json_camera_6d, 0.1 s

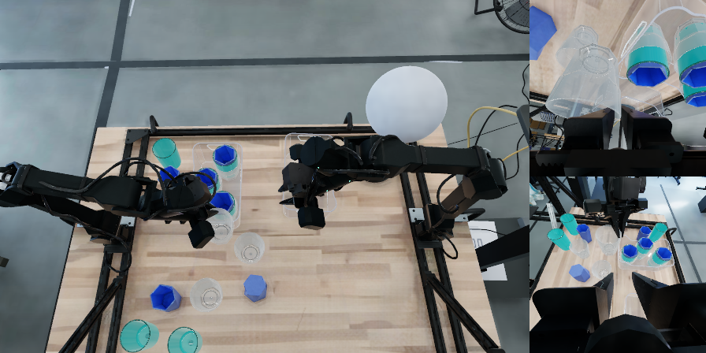R 44 45 780, -67 34 65, -8 -91 40, 26. L -132 88 865, 63 12 76, -43 -76 48, 7. Camera 1018, -1 -43 -90
{"right": {"position": [0.044, 0.045, 0.780], "rotation": [-0.734, -0.212, -0.646, -0.083, -0.915, 0.395], "gripper": 0.026}, "left": {"position": [-0.132, 0.088, 0.865], "rotation": [-0.642, 0.633, 0.433, -0.429, -0.765, 0.481], "gripper": 0.007}}

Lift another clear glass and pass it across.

{"right": {"position": [0.042, 0.042, 0.785], "rotation": [-0.702, -0.105, -0.704, -0.230, -0.903, 0.363], "gripper": 0.027}, "left": {"position": [-0.105, 0.068, 0.870], "rotation": [-0.637, 0.642, 0.428, -0.444, -0.759, 0.477], "gripper": 0.000}}
